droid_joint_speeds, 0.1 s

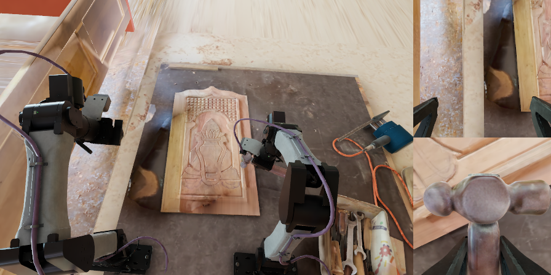R joints -1 101 70 -52 -7 -69, 340 -216 85, 12 12 -99, 93 -37 7, 30. L joints 12 75 91 -79 5 10, 276 274 307, 47 0 -88, 0 -100 0, 90. Camera -90 -30 874, 55 2 -83, 7 -100 3

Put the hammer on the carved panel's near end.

[0.40, -0.23, -0.27, 0.08, 0.08, 0.32, 1.00, 0.00, 0.00, 0.00, 0.00, 0.00, 0.00, 0.00]
